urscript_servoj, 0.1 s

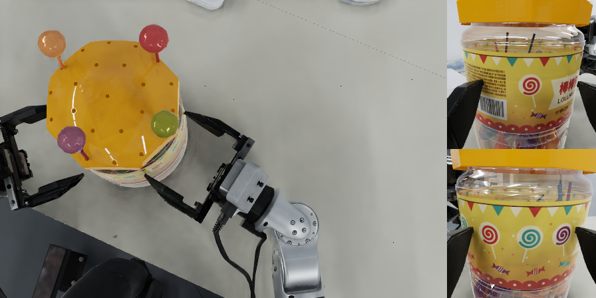R joints -27 -16 24 5 28 -8 53, 251 60 129, 16 97 20, 99 -16 1, 82. L joints 12 27 25 -7 -44 -13 -73, 207 184 125, 64 -74 19, -76 -66 -1, 82. Camera 152 -45 829, 17 7 -98, 38 -93 0
servoj([-0.4661, -0.2811, 0.4119, 0.0848, 0.4936, -0.1416, 0.9207]) # right
rq_move(0) # right
servoj([0.2084, 0.4662, 0.4286, -0.1138, -0.7703, -0.2264, -1.2775]) # left
rq_move(0) # left

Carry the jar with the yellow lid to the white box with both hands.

servoj([-0.4814, -0.2673, 0.4246, 0.1077, 0.4943, -0.1378, 0.9447]) # right
servoj([0.1952, 0.4798, 0.4232, -0.0937, -0.7824, -0.2061, -1.2862]) # left
